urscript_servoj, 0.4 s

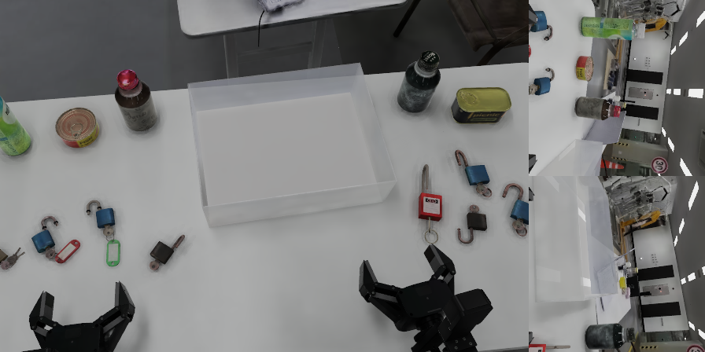R joints 25 0 3 -93 -7 -16 11, 417 -178 93, 98 19 -11, 17 -98 -14, 107. L joints 22 1 11 -86 12 -24 -14, 418 301 88, 100 -1 -3, 0 -99 11, 107. Camera 142 55 870, 48 -5 -88, -11 -99 0
servoj([0.4317, -0.0078, 0.0563, -1.6152, -0.1248, -0.2861, 0.1910]) # right
rq_move(0) # right
servoj([0.3875, 0.0105, 0.1833, -1.4932, 0.2053, -0.4158, -0.2376]) # left
rq_move(0) # left

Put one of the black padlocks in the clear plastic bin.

servoj([0.4803, -0.1702, 0.0975, -1.8363, -0.1985, -0.0556, 0.2540]) # right
rq_move(58) # right
servoj([0.4438, 0.1562, 0.1223, -1.7584, 0.2348, 0.0052, -0.2064]) # left
rq_move(45) # left
